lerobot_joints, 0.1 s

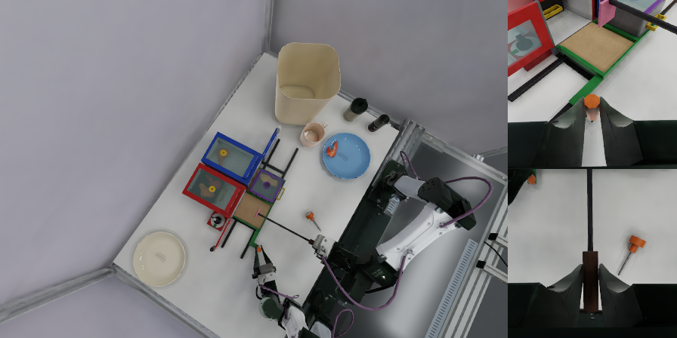R joints 81 109 85 -51 47 70, 161 72 119, 76 6 -65, 9 -100 0, 18. L joints 1 100 10 78 44 8, 317 200 63, 72 -68 -15, -68 -73 0, 16. Camera 405 95 986, 10 -15 -98, -84 -54 0
{"right_j1.pos": 81.2, "right_j2.pos": 108.7, "right_j3.pos": 85.2, "right_j4.pos": -51.3, "right_j5.pos": 46.7, "right_j6.pos": 69.5, "right_grip.pos": 21, "left_j1.pos": 1.5, "left_j2.pos": 99.9, "left_j3.pos": 10.1, "left_j4.pos": 77.9, "left_j5.pos": 44.4, "left_j6.pos": 8.0, "left_grip.pos": 19}

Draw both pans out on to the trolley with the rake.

{"right_j1.pos": 80.2, "right_j2.pos": 109.6, "right_j3.pos": 84.7, "right_j4.pos": -47.5, "right_j5.pos": 45.3, "right_j6.pos": 67.8, "right_grip.pos": 0, "left_j1.pos": 1.7, "left_j2.pos": 99.5, "left_j3.pos": 10.3, "left_j4.pos": 76.3, "left_j5.pos": 45.0, "left_j6.pos": 8.4, "left_grip.pos": 11}
